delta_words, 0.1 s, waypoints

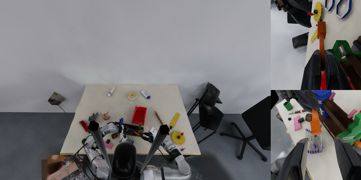R 69 874 288, -84 41 37, 51 32 80, 33. L -3 876 322, 92 39 3, -38 91 -15, 6. Camera 1061, 1 76 65, 100 -1 0

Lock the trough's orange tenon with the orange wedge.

R left 22 down 8 away 3 tipaway 5 cw 3 close 1 L right 0 tipaway 0 close 6
